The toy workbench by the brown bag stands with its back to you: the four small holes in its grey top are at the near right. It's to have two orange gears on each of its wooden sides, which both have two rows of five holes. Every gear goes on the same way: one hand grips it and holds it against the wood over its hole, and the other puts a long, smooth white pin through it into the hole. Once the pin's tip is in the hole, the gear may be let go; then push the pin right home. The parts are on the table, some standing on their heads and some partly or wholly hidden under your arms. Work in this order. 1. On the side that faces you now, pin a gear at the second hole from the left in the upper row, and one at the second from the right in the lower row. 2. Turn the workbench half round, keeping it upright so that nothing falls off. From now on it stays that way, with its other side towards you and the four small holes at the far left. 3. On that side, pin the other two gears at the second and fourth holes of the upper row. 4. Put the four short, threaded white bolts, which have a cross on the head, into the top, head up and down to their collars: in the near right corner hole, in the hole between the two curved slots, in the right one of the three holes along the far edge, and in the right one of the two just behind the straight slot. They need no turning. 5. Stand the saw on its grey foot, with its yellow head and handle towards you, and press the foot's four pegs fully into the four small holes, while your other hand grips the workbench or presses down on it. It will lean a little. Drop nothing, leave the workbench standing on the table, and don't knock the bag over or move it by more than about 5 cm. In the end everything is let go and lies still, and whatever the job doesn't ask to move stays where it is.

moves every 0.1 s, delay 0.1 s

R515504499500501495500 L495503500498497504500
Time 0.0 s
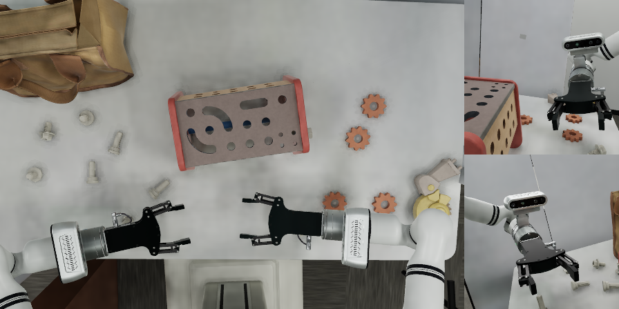C597 R506679197401515503506521598062e574635154 L479680194596524515517493402062e426634144

R529508497500502490500 L489507500497495509500
R535511494501502488500 L489509498496494510500
R523507496500501493500 L494506498497497506500
R523507497500502493500 L494506499498497506494
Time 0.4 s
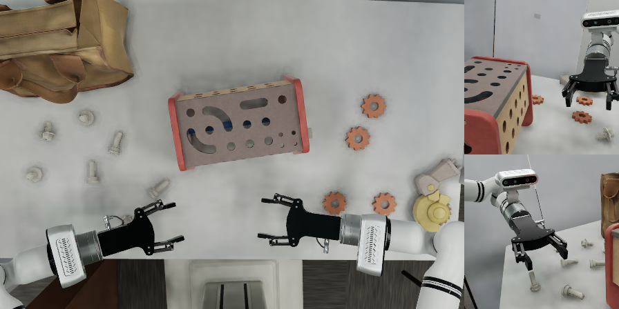C597 R516682196404527505511519598062e577637148 L475682194591535520524491403062e429636138

R530509497500502489500 L490507500497495509494e499502481
R537511495500502487500 L489508499496494510500e498502478
R524507496501501492500e515498488 L490505500498495506500
R524507496500502493500e515498488 L491506500498496506500
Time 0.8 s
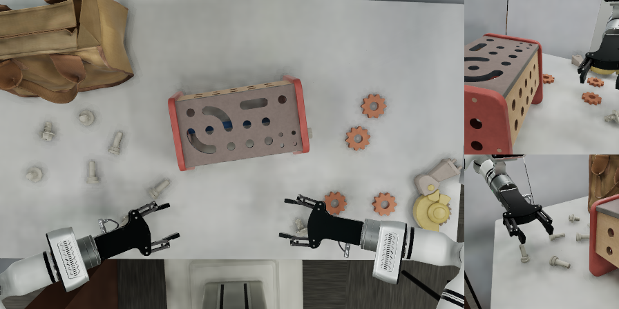C597 R528685195409540508515517597062e580637144 L471685194585547524532490406057e429637132

R533508499500503490500 L490508500496495509500
R538510498501503487500 L488508500497494510500e498499483
R524507497501502492500 L493505499498496506500e492498485
R524507496500502493500 L488505500498496507494
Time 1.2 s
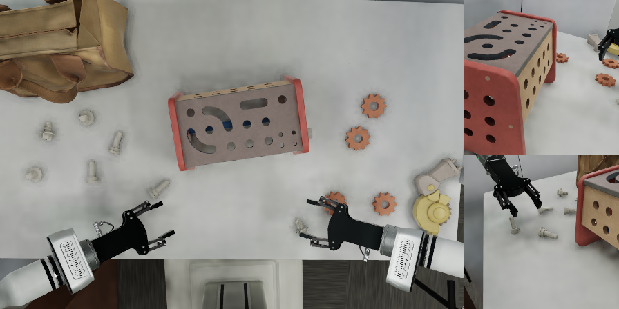C597 R539688194415552511521513597062e586636139 L467687194578557527539490409057e430637127

R531508497500502490500 L486507501497495510494
R538510497500502487500 L487509500496494510500
R525507497500501492500 L493505499498496506500e491497488
R524506497500502492500 L493505500498497506500e486495487
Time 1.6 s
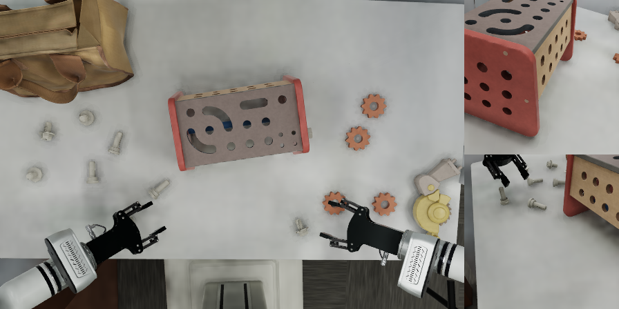C597 R551691193423563513524510597062e589635136 L463690194568567529547490412051e429637123

R532508497500503489500 L484507500497495510500
R538510497501503488500 L484508500496494511500
R525507498501502492500 L491505500498496507500
R523506498500501493500 L493505500498497506493e488495493
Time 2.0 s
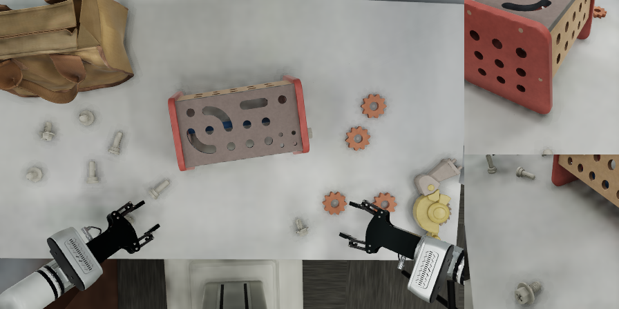C597 R562694192433573516528505596062e592634134 L458692194557576530554493416051e426636120

R525506498500502492500 L492506500497496507493e484494493
R526506498500502491500 L486505501498497508500
R520505497500501493500 L490504500498497506500
R517504498500501495500 L494503500499498505500
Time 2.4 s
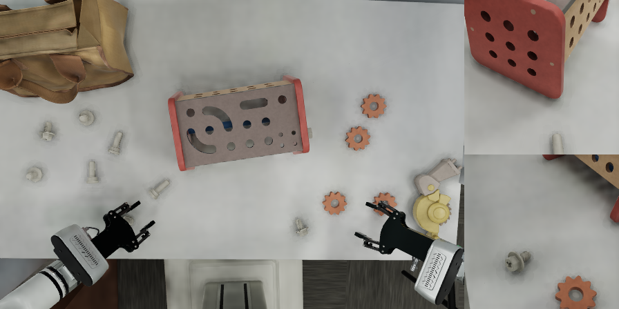C597 R571696191442579517530502595062e594633132 L455695194549582530559494420045e423635118

R512504498500501496500 L497502500499499503500e488495497
R506502499 L496503499498498504500e485494497
R502501499 L489504500499497506500
L491504500499498506500
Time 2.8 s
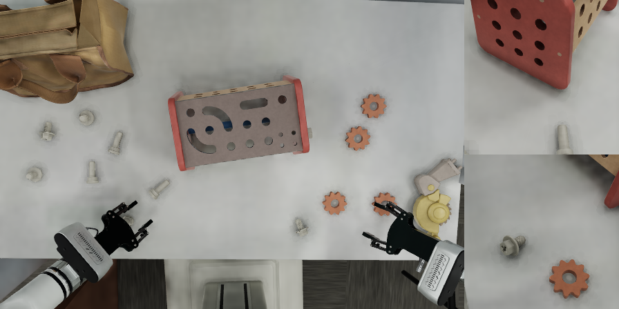C597 R575697191445582518531500595062e595633131 L453696194543585530562496422045e420633118

L494503500498498505500
L497502500499498504500e492497502
L496502501499498504500e491496501
L491503501499498505500
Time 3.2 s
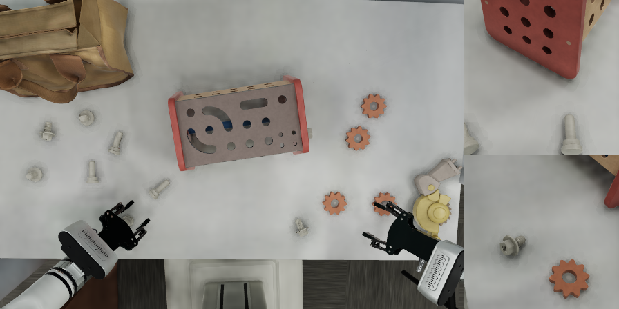C597 R575697191445582518531500595062e595633131 L451697194536589529565498424045e419633118

L496501501499499503500
hold
hold
hold
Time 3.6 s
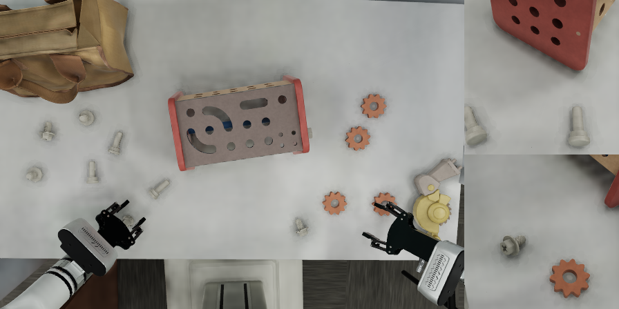C597 R575697191445582518531500595062e595633131 L449698194532590528567500425045e418633119

hold
R487506504502500506500 L509509507502501498500
R474513508504500513500 L516519514504502496500
R473510510504501513500 L516517512503501496500
R474510511504501511500 L513514510502501497500e497499504
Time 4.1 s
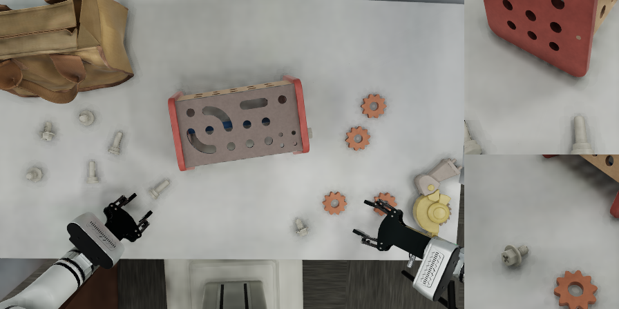C597 R570701192437575520531500595062e593634132 L453703197535588531565500424045e420634119

R472513511505500512500 L512516509502501497500e494498505
R480508508503500509500 L503510506
R487506507501501505500 L500508503
R488510507502501504500 L501510502
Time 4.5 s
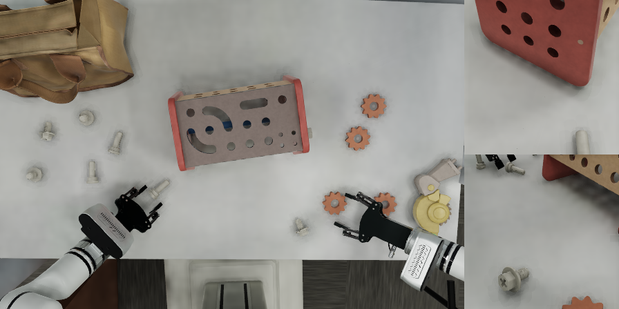C597 R562706194428566523531500595062e591635136 L456708200538587532565500424045e420634121

R490512505501500503500 L502511500500500500492e494498502
R492510505 L502509501500500500492e492497503
R496504505501500500488 L497504502500500501482
R499500503501500500488 L498501501500500500486
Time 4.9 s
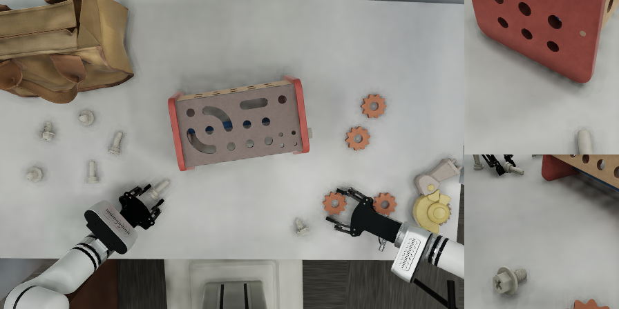C597 R559711196426563524531500595060e590634139 L457711201538586532565500424035e419633122

R498499501500500501493 L499500500500501500492
R498499501
R499498503
R500499502 L498501499
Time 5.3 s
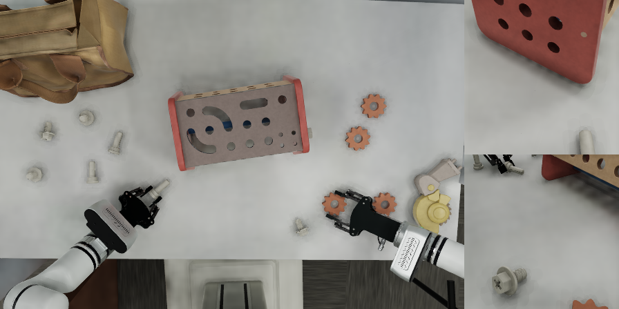C597 R558711196426563524531501595051e590634140 L457711201539586532564500423026e418633122

R500499501501500500489 L499500499500500500487
R500499501500501500489 L499499500500500500487
R499488500500501500492 L500487500500500500488
R498476499500500500492 L500476500500500500488
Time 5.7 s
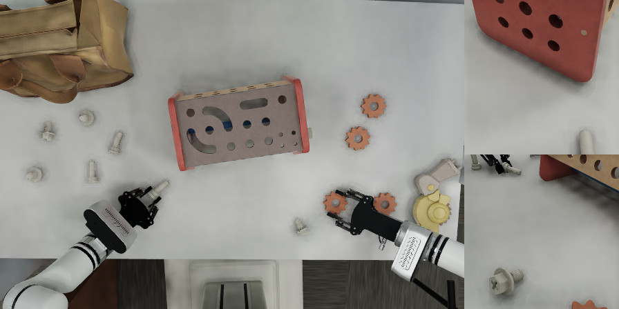C597 R559709197427563525532500595049e590634139 L457710201539586532564500423025e418633122

R498484498500499501492 L498484501501500501488
R499496498 L498496500
Le495498500
Le495498500
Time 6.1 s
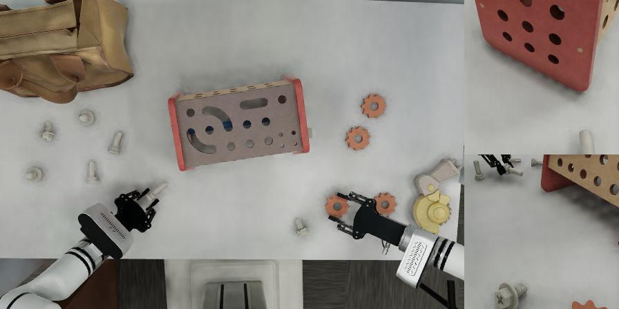C597 R558705196426563524531500595049e590635137 L457705201538587532564500423025e416632122

hold
hold
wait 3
R490496503507497498490 L507496500497495494490
R481493507514494496490 L514493500494491488490
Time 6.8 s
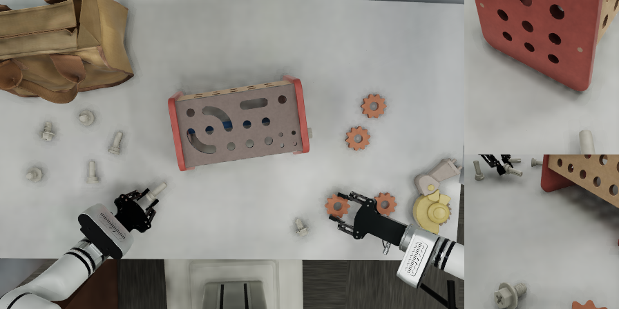C597 R558704197426563525530497595048e589635136 L457705201539586532565499424025e416632122

R473494505514493497490 L517492500493489487490
R474494505514493497490 L518491500493489487490
R475494505515493496490 L518491500493490487490
R475495505515493496490 L517492500493489487490
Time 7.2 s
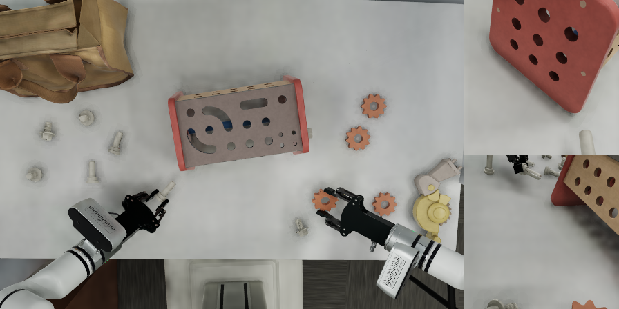C597 R549700200427561531519474595048e583638131 L464701201550581531574479436025e417633122

R474494506515493497490e491503487 L518491501493489487490
R474493506514493497490e494501487 L518492500493489487490e499499498
R478492507515493496490 L517492500493489487490e497498496
R477493508515493496490 L513492500493489487490
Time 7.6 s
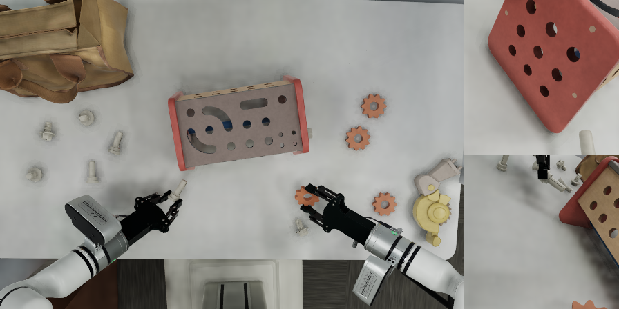C597 R539697203427558536505452587048e578640126 L472697202560573533577458452025e419634122

R475493507515493497490 L514492500493489487490
R475493507515493497490e498500490 L517491500493489487490
R475492507515493497490e503499490 L517491501493489487490
R481492508515494496490 L516492501493488487490e501499491
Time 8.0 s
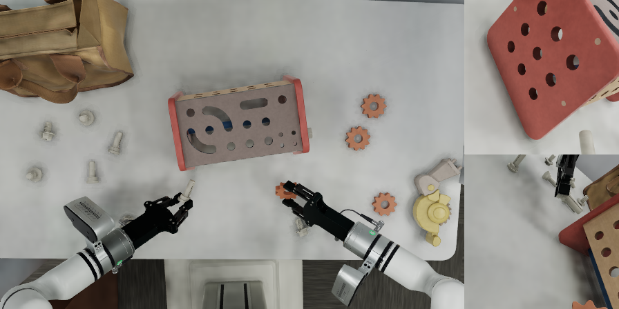C597 R528693206425553540492433573048e575641123 L478693202567565536574440469025e422634120

R480493507515494496490 L516492501493488487490e499498490
R475492507515493496490 L513492501493489487490
R475492507514493497490e504499498 L514492501493489487490
R475492508515493497490e509498499 L517491501493488487490
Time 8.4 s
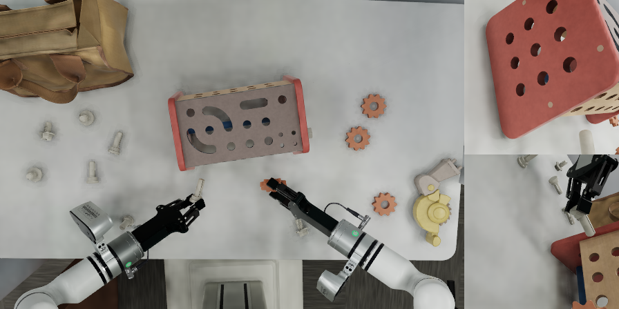C597 R519690209424547544480418554048e573641122 L485689203573555541564425488025e424635116

R482494508515494496490 L516491501493488487490e503498488
R479493508515493496490 L517490501494489486490e499497488
R475491508515493497490 L511493501494489488490
R475491508515493497490e506499506 L513494500493489488490
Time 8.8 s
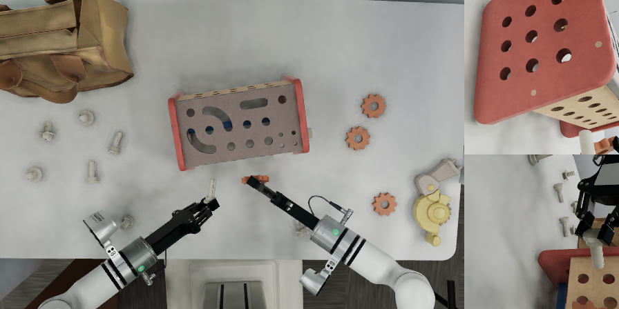C597 R510687213422542546470410531048e574641123 L492685203575545549549413505025e427635112

R484494504508496498490e514498505 L511495500495493492490
R493498506506498498490 L509495502497494494490e493497496
R490498506507497498490 L509496502497494494490e490496497
R485496505506497499490e507499509 L505498501496495495490
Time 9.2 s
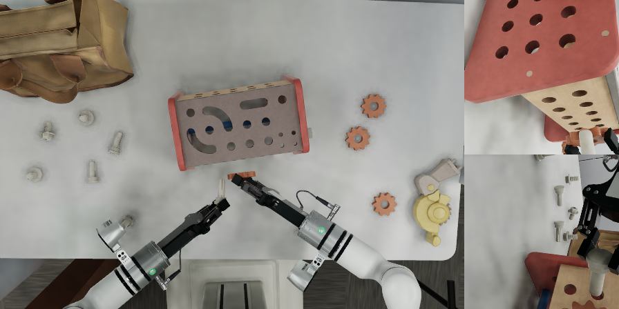C597 R504685215420538546465408516048e576640125 L498682204575539554537408515025e430634109

R489497503504498499490e512497508 L503500501498496497490
R497501504 L506499502
R497502506 L506500502e486498507
R494501504 L506501502499500499490e481498509
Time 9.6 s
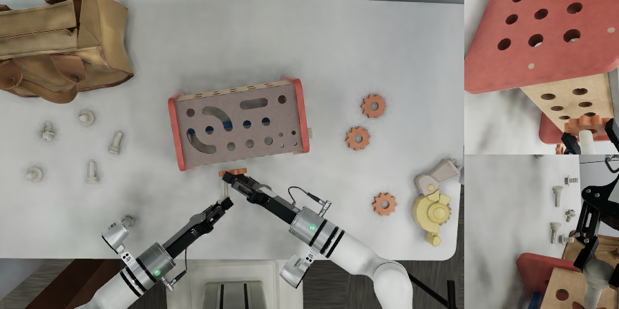C597 R500684217419537546464407510048e578640128 L500681205574537556532407519025e430634108

R494501504e509498509 L501503502
R494501504e511497510 L503503502
R499502505501500500490 L505502501
R498502504 L505501502e490499507
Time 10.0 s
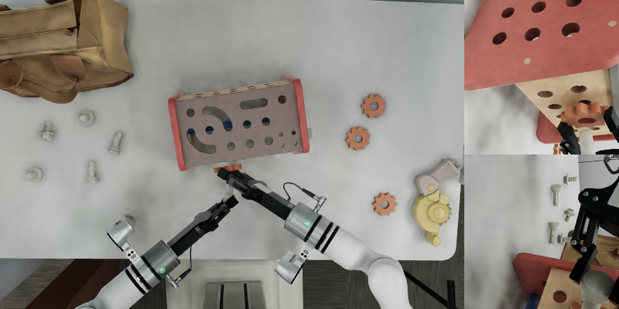C597 R498684219419537546464407510048e580639131 L502682206574537556532407519025e426634110

R497501502 L504501500e489498506
R497499501e504499503 L498502500
Re505498502 L498502500
hold
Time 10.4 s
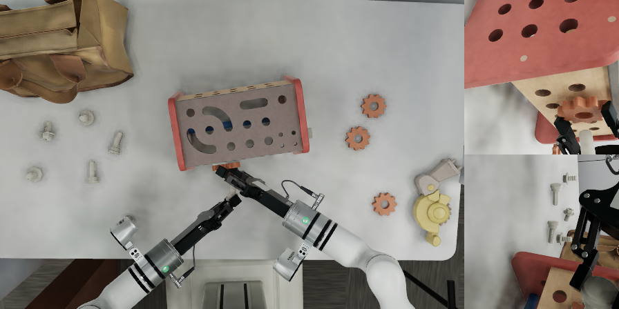C597 R497684220419536546464407510048e581639132 L503681206574537556532407519025e424633112

hold
L499502499
hold
hold
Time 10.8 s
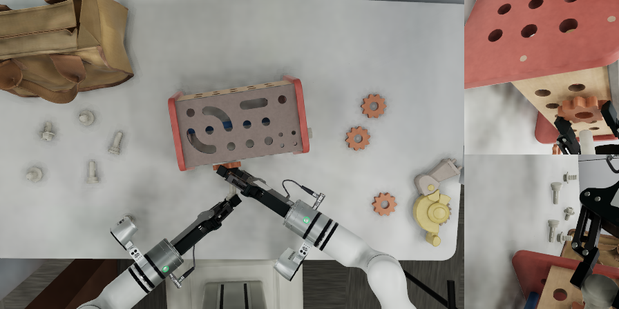C597 R498684220419536546464407509048e581639133 L503682206574537556532407519025e424633112

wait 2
R500500501 L499500502502497500490
R500500503499500500490 L498500504503494501490
R500500504 L500500505502493501490
R501500504499500499490 L499499506504493501490e504499493
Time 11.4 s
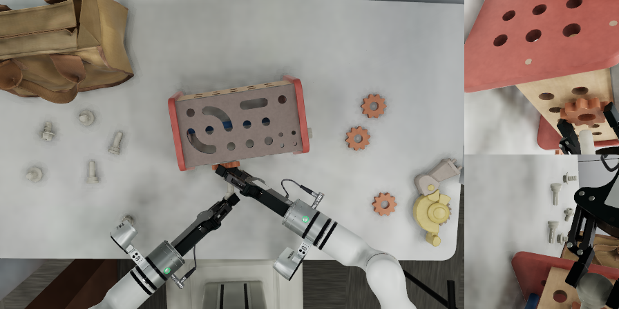C597 R497684220419536546464407510048e581639134 L502682207571537560532407519025e426633110

R501500503e510496507 L499499506503495500490e499499498
R501499502e510496506 L496502506500496500490
R503499502 L497501505
R501500501 L500499505
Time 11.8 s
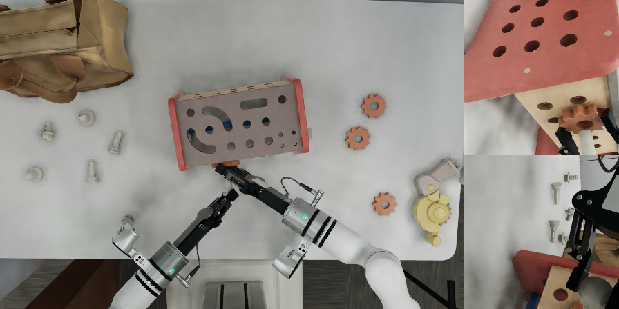C597 R497684221419538545463408511048e584638136 L501682209566535566532407518025e427633108

R500500500 L500499506
L499500507
Re506497503 L499501507e491500510
Re507497504 L500499507e490500511
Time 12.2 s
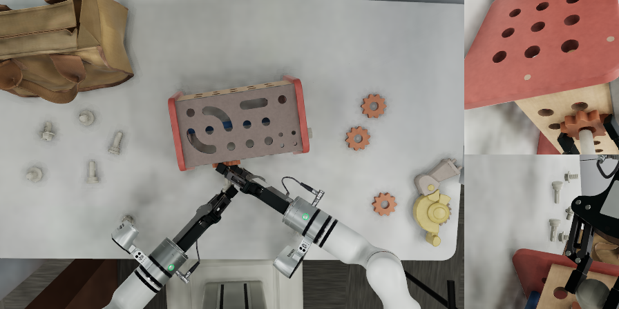C597 R497684221419537545464408511048e584638136 L501683211566535566532407518025e426634110

R502500502 L498500506
L499500504
L499500502
hold
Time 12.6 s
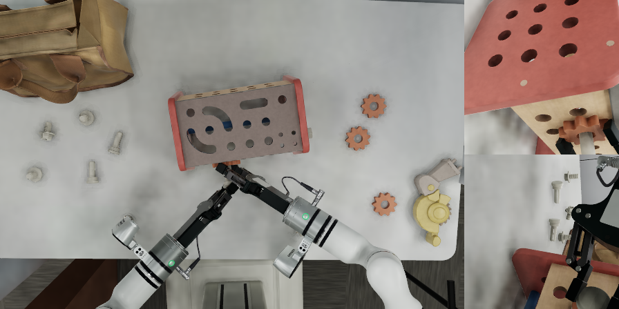C597 R497684221419537546463408511048e585637137 L501683212566535566532407518025e424634113

hold
hold
L499499503
L499499505
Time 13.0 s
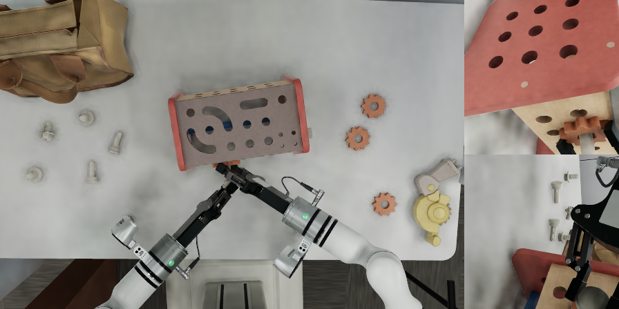C597 R497684221419537546463408511048e585637137 L501683212566535566532407518025e424634113

L500499505
L499499503
L499499502
L499500502
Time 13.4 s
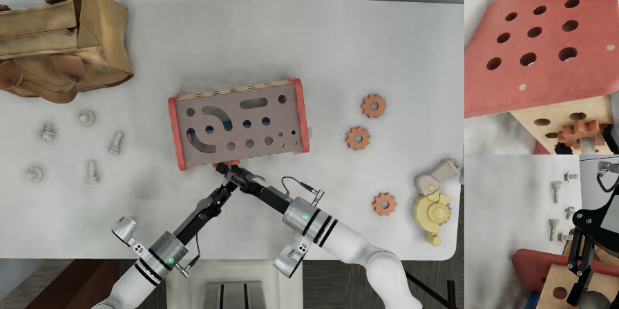C597 R497684221419537546463408511048e586637137 L501683213567535566531407518025e423634114

L500500502
L499501502e495499504
Le495499504
L498500501
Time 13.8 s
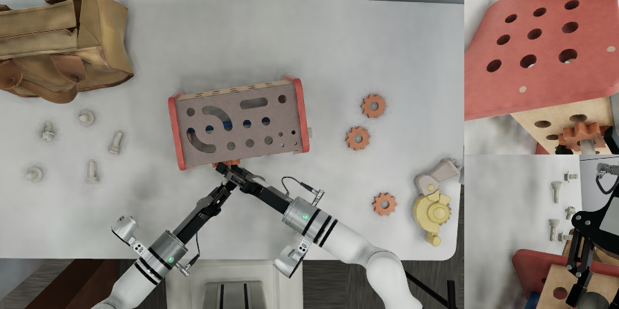C597 R497684221419537546463408511048e586637137 L501683214566535566532407518025e423634115

L498499500
L499499501
L501498502
L502499502
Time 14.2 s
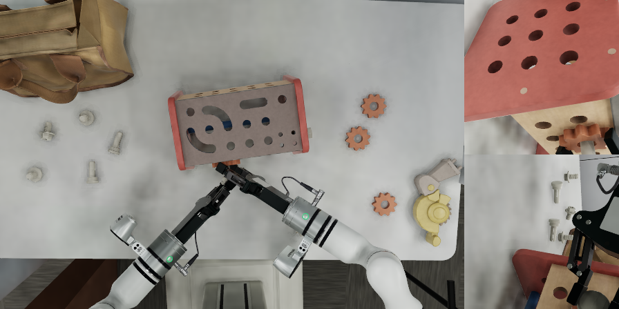C597 R497684221419537546463408511048e586637137 L501683214566535566532407518025e422634116

L503499501
L501500500e497499503
L500501500
L499500502
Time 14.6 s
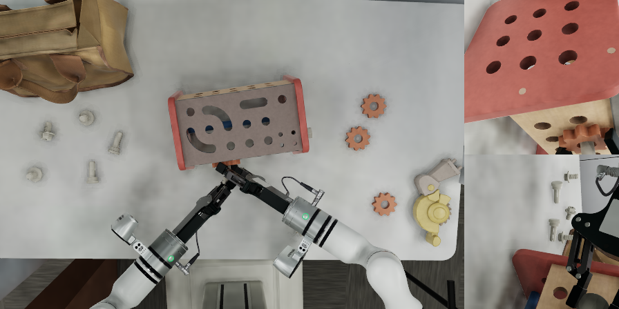C597 R497684221419537546463408511048e586637137 L501683214566535566532407518025e421634117

L499499503
L499499505
L499500506
L499500504
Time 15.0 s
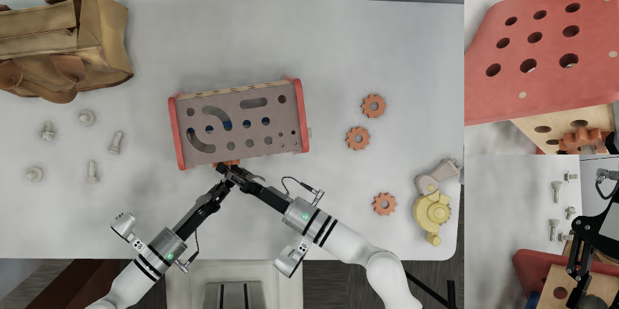C597 R497684221419537546463408511048e586637137 L501683216566535566532407518025e421634118

hold
hold
hold
hold
R500500500500500500514
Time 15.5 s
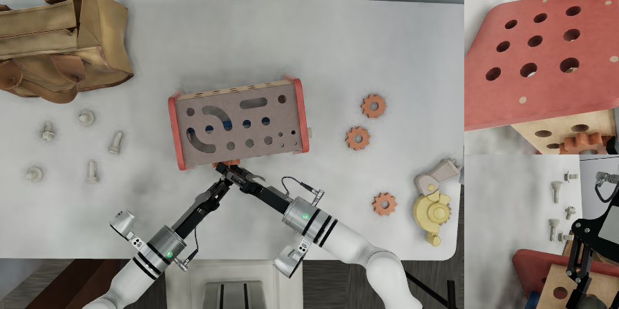C597 R497684221419537546463408511048e586637137 L500683216566535566532407518025e421634118

hold
hold
R500500500500500500491
R500500500500500500490
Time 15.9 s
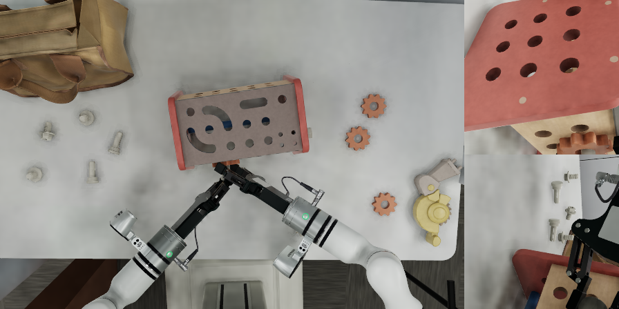C597 R497684221419537546463408511059e586637137 L500683216566535566532407518025e421634118

R500500500500500500494
hold
hold
hold
R500500500500500500511
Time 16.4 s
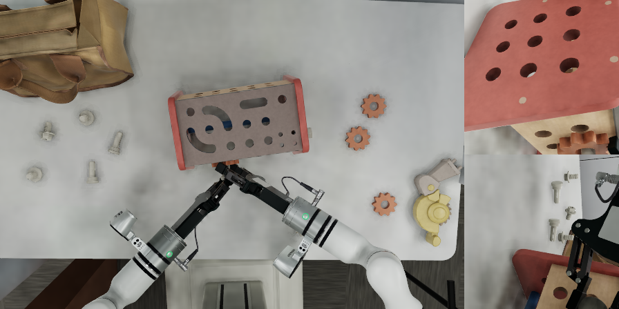C597 R497684221419537546463408511052e586637137 L500683216566535566532407518025e421634118

R500500500500500500511
R500500500500500500506
hold
hold
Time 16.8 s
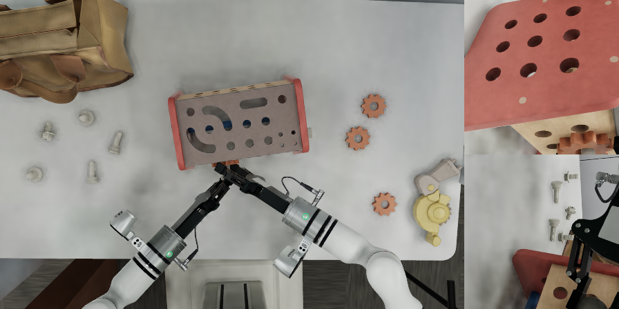C597 R497684221419537546463408511061e586637136 L500683216566535566532407518025e421634118

hold
R509496494 L500500501
R517492489
R515496490
R512497492 L500500502
R511495492 L500500502
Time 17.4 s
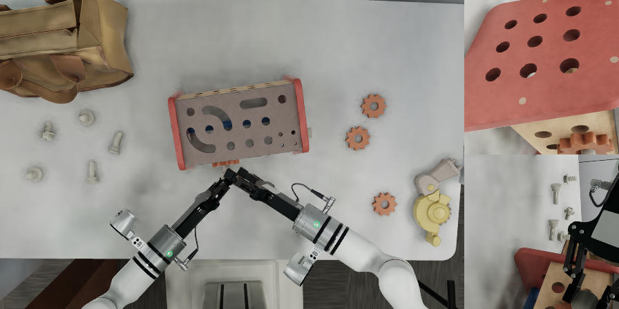C597 R502682218419537546463408511061e590636133 L500683216566535566532407518025e421634119

R511497492 L500500502
R510497494 L500500502
R508497496 L500500502
R505499498 L499500504
